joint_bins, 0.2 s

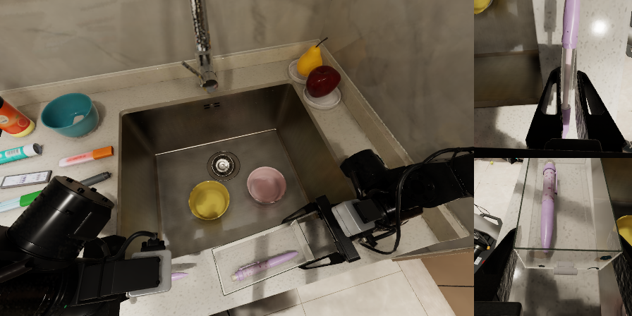R joints 18 115 -67 16 62 -93, 286 -73 28, -29 89 -34, 95 31 0, 70. L joints -37 81 -44 18 6 50, 225 182 60, 3 -26 -97, -99 -15 1, 10. Camera 228 33 429, 50 0 -87, 0 -100 0

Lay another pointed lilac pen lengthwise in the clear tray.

128 128 128 128 128 128 171 127 128 126 129 128 127 10
